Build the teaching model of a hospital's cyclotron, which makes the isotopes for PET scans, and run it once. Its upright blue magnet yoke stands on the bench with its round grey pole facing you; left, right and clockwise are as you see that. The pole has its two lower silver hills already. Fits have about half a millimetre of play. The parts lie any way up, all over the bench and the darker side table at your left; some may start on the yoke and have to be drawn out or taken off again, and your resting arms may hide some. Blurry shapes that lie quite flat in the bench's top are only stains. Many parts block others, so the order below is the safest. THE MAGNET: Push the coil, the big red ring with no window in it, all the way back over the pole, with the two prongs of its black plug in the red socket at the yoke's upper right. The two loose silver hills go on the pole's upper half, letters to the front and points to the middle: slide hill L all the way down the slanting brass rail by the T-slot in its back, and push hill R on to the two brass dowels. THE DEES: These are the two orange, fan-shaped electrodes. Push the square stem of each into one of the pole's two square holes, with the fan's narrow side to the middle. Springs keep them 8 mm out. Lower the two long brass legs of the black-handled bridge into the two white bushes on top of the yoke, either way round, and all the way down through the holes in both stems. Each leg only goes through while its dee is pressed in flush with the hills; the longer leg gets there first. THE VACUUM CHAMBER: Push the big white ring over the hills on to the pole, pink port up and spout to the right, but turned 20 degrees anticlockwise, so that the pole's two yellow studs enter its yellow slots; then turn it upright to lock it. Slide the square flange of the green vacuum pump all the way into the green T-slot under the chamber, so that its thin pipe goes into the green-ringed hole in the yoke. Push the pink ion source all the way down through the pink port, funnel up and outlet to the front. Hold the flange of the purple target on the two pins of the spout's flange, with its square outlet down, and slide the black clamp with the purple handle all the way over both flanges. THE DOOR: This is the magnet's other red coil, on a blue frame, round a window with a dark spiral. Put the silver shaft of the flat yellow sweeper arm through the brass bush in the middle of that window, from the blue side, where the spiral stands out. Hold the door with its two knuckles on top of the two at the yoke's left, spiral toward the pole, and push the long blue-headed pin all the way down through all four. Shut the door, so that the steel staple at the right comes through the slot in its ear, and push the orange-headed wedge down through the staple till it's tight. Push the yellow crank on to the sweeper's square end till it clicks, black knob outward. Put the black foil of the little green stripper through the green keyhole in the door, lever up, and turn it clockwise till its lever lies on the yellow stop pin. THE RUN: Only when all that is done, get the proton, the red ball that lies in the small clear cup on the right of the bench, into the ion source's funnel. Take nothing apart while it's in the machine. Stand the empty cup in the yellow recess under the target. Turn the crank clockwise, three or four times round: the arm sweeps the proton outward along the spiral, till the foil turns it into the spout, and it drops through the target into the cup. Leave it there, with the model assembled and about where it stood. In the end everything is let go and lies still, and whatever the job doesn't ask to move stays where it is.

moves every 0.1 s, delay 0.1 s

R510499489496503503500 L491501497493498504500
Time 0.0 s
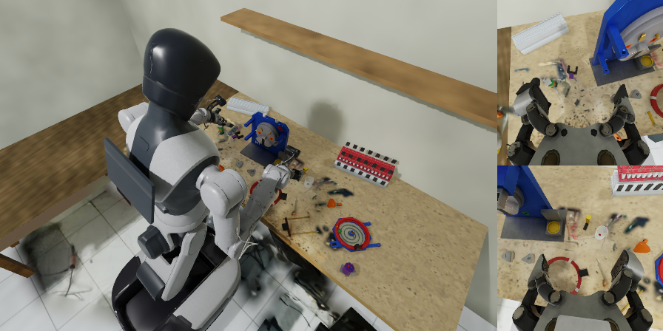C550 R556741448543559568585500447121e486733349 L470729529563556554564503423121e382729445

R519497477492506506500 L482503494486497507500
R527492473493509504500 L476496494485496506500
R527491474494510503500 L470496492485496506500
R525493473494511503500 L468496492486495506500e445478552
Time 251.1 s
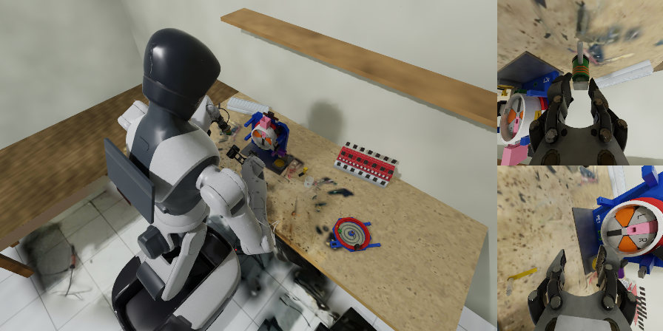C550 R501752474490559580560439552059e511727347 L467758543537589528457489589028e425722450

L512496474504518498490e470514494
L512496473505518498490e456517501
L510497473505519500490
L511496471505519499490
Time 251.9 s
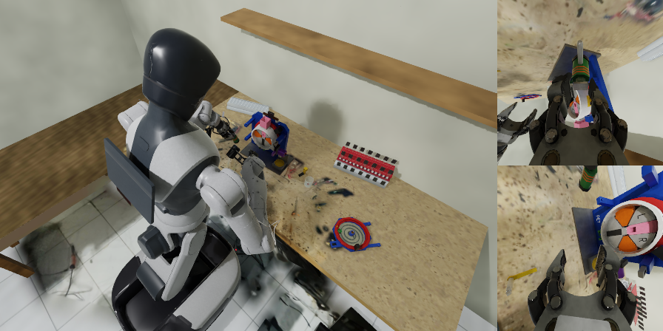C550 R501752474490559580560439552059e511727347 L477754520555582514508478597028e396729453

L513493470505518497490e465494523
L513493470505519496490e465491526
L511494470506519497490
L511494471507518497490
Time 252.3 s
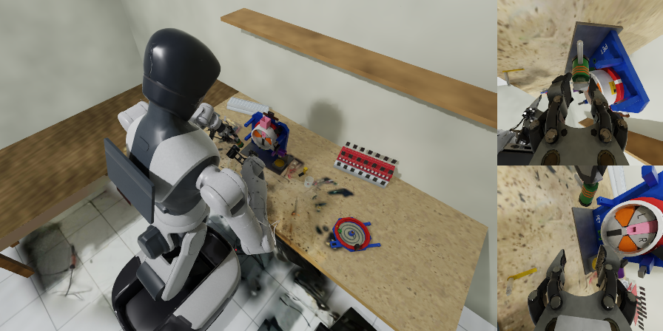C550 R501752474490559580560439552059e511727347 L483751508562578504532471590028e383727462

L512494470506518496490e477486526
L511497472507518496490e479485527
L510498477508516496490
L507499484505510497490
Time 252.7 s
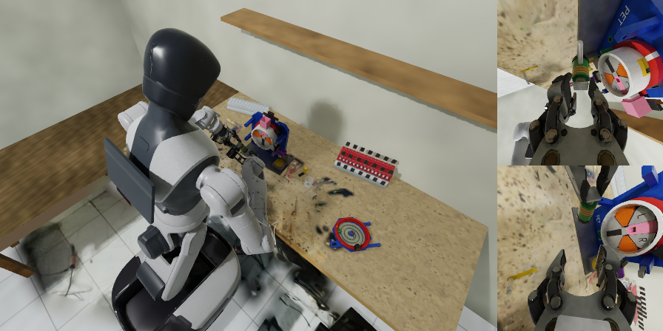C550 R501752474490559580560439552059e511727347 L488749497567574495551460576028e375722471

L506499487504508497490e490488519
L506500487505509497490e488484524
L504502489506509498490
L505500491505507497490
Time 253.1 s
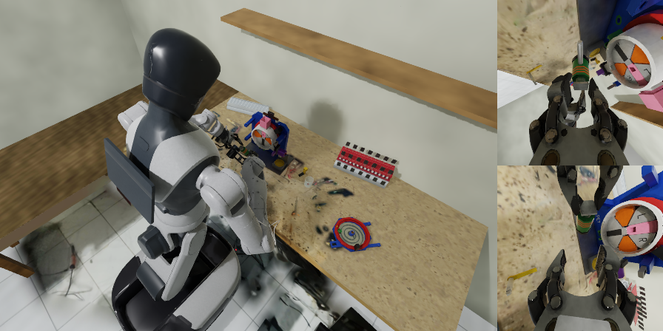C550 R501752474490559580560439552059e511727347 L491749491569572490558453566028e372717477

L504501493505505497490e493486517
L503502494505505497490e492483521
L502504494506506498490
L503503495505505497490
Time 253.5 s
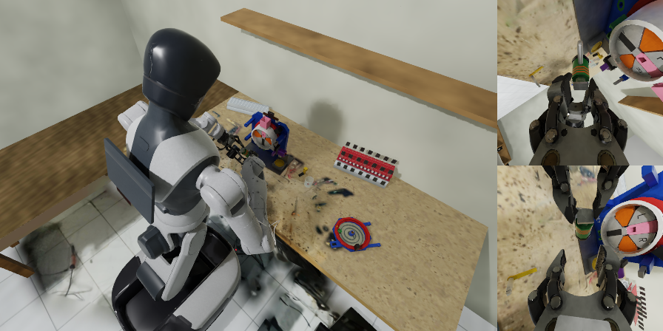C550 R501752474490559580560439552059e511727347 L492750488572569490561445558028e369713482

L503503494505504497490e497489512
L501502497503502499490e498488513
hold
L501498500
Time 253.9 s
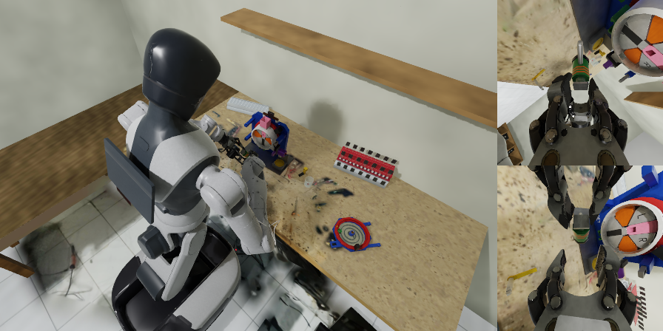C550 R501752474490559580560439552059e511727347 L493751487573568490562441552028e368710486

hold
hold
R499505506
R499509512500499501500
R498511515
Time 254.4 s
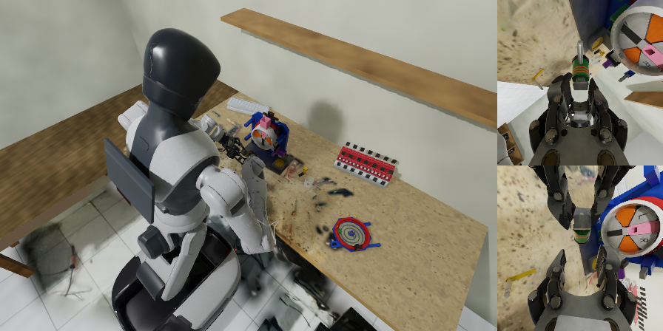C550 R501753475490559580560439552059e511727349 L493751486573567490562441552028e368710486

R498511516
R497510515
R497508513
R498506511
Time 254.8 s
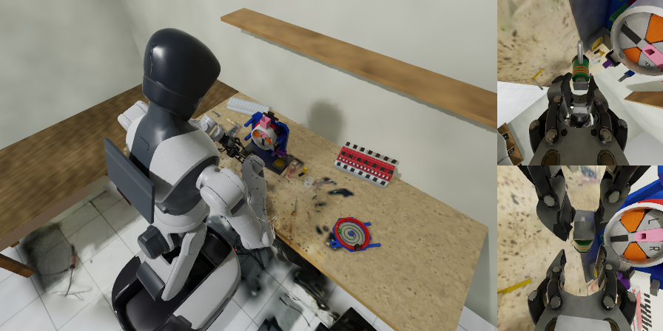C550 R500758481489559580560440553059e511728354 L493751486573567490562441552028e368710486

R498503506
R499502505
R499503506
R499504507
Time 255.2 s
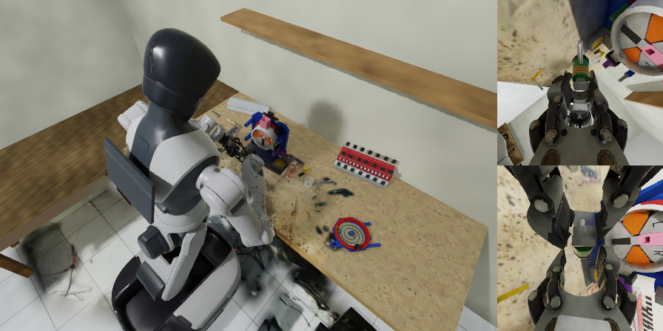C550 R500760483489559580560440553059e510729356 L493751486573567490562441552028e368710486

R498504507
R498503506
R498502505
R499501503500500501460
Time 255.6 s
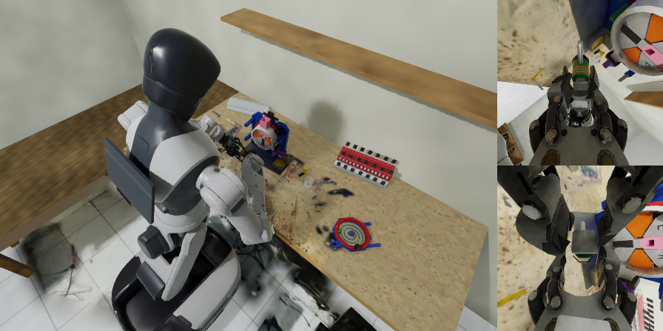C550 R500761485489559580560440553059e510729358 L493751486573567490562441552028e368710486

R499500501500500501460
R500499501500499500460
R499500500500499500463
R498500500500500500463
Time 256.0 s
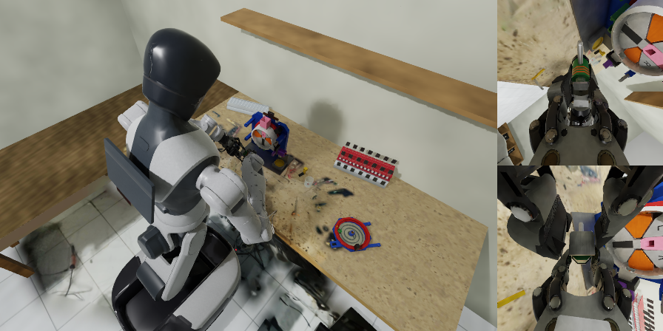C550 R500761486489559580560440553038e510729359 L493751486573568490562441552028e368709486

R498500500500500500463
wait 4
L500500501501500499514
L500500500501500499511
L500500500500500500509
hold
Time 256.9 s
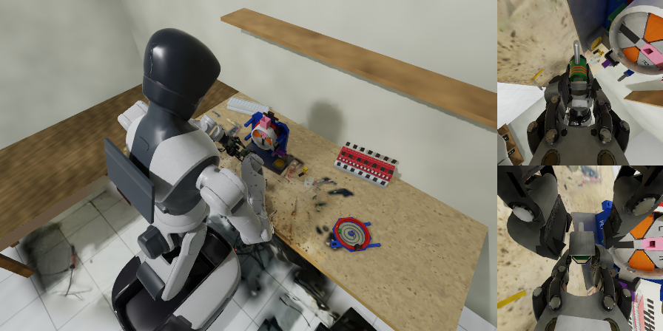C550 R499761486489559580560440553038e510729358 L493750487574567491561440552038e368709486

hold
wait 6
R502502487505500504490 L490494504
R503505473511500508490 L480487508
R508514462511502509490 L475485510500501500500
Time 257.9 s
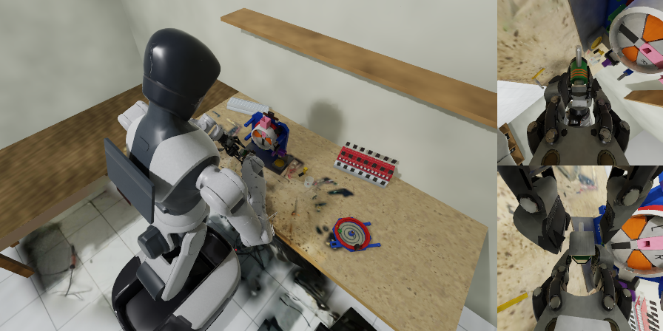C550 R498760484485552584563439549038e510728354 L491749488574567490561440552038e366707487

R507516461510502510490 L474487509500503499500
R507515464510502512490 L474500508499508496540e475469510
R508515467509503514490 L475513508498511494540e479471509
R511515474506504516490 L475524508498512495540
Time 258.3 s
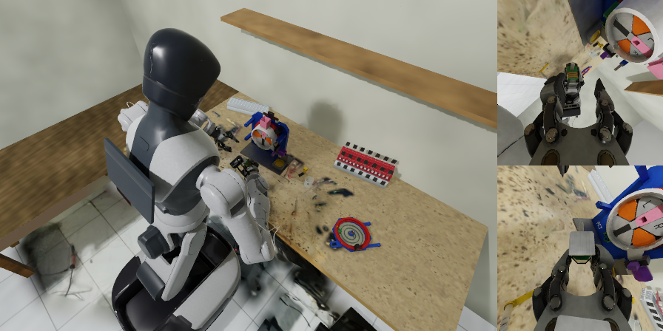C550 R500762471480532593574443536038e510725338 L481745490576562482562437547061e356698490

R511513480505504517490e501494487 L480523505497513494529
R513510488503505517490e501497494 L488516503498508498517
R512511493501505516490 L496506504500501501507
R512507501500506517490
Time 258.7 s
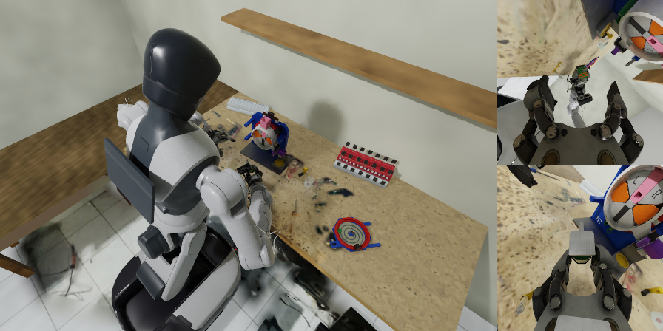C550 R504765465479519596588462527038e509723333 L475752492576557470564435540099e354694491

R512506506497506518490
R513504513495507517490
R514503517495508515490
R512502521494509514490
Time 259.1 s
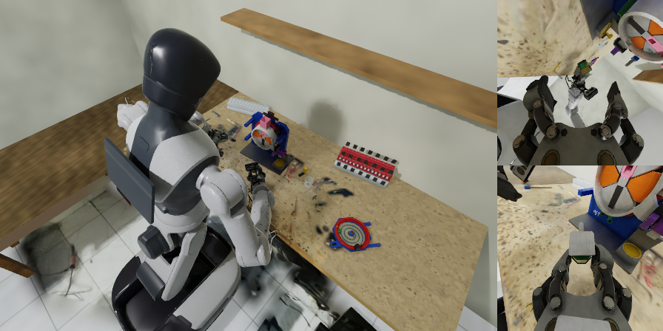C550 R508766469483519597597487520038e506726336 L475752492577557470564435540100e354694491

R510505524492510514490
R509505527491511512490
R507506528490512510490e493509526
R505507528491513508490e491508528
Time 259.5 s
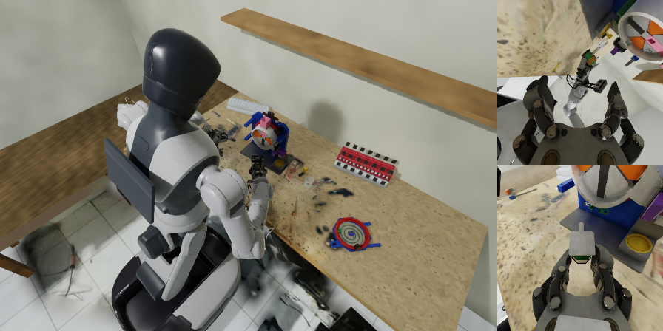C550 R512769479494530595600507504038e502730345 L475752492577557470564435540100e354694491

R501510528491513506490
R499513527491515505490
R497513526492516503490
R496513524493516500490
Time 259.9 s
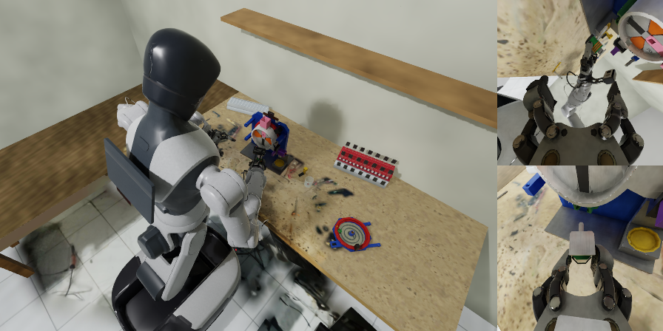C550 R515773490512543589597514481038e496733357 L475752492577557470564435540100e354694491

R496512521494515499490
R495508515496509500490
R496506512497508498490
R502507510497510496490
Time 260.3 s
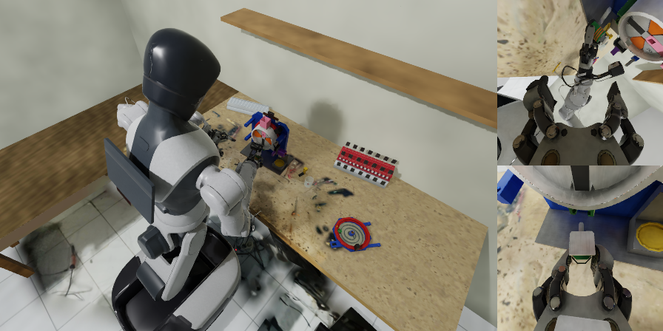C550 R514777497529549582592510461038e489734368 L475752492577557470564435540100e354694491

R497507511498509497490
R498505508498506498490
R499504506498505498490e498497513
R503503505499507496490
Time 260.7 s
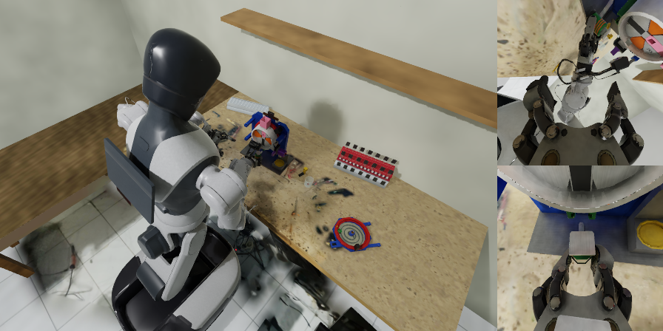C550 R515779501541550576587505450038e485733376 L475752492577557470564435540100e354694491

R502503507499506496490
R500503507499506496490
R501502506499506496490
R499502503499503499490
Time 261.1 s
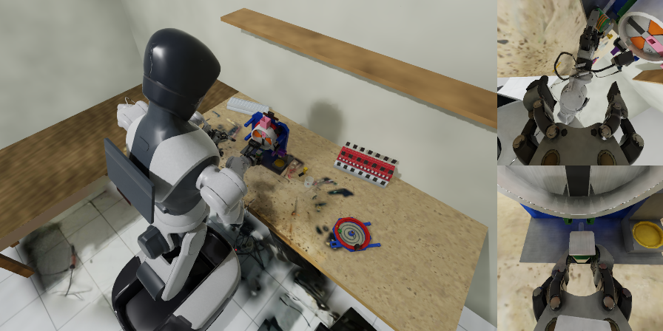C550 R516780503551548571581499442038e483732381 L475752492577557470564435540100e354694491

R499501501
hold
hold
R502501502
R504500504
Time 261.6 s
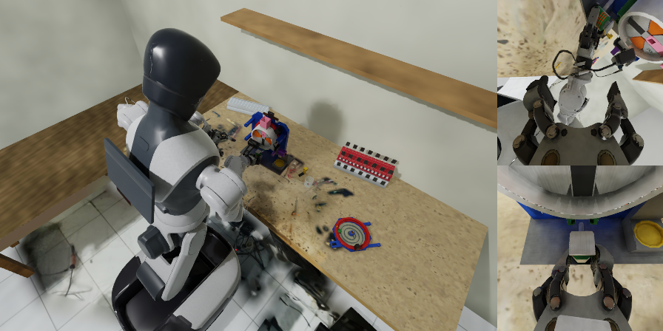C550 R516780504552548570581499441038e482731383 L475752492577557470564435540100e354694491

R505499505
R505499505
R504500504
R502500502
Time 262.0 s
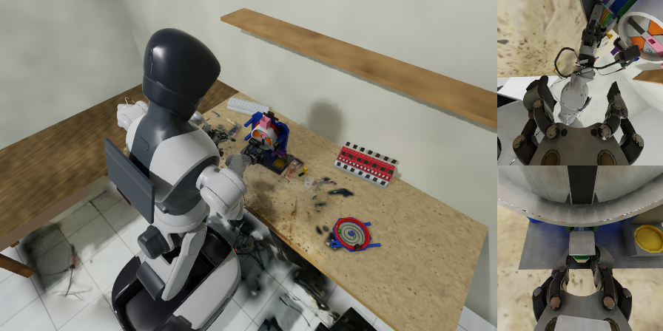C550 R518780506553548570580499440038e483730385 L475752492577557470564435540100e354694491

hold
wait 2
R501501501
R502501503
R503500504
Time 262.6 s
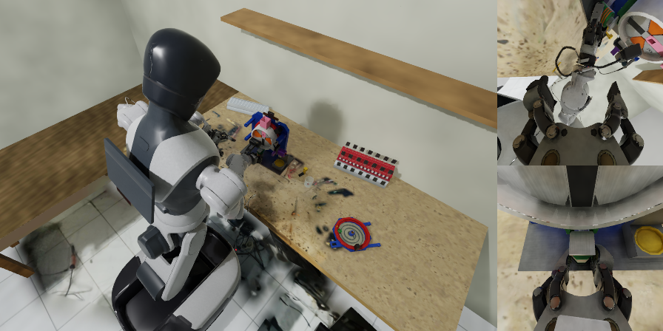C550 R518780507553548570580499441038e483730386 L475752492577557470564435540100e354694491

R503500504
R502500502
hold
hold
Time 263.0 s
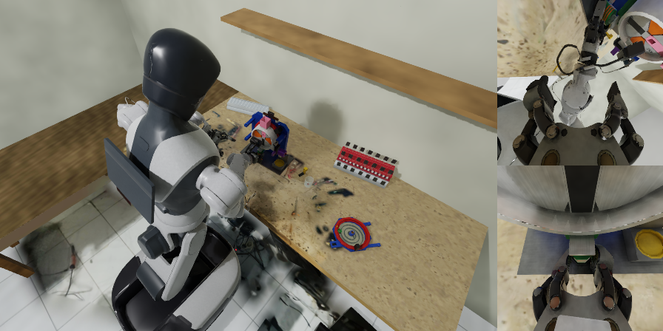C550 R519780508553548570580499441038e483729387 L475752492577557470564435540100e354694491

hold
R502501503
R503501505
R503501504
R503501504
R504501505
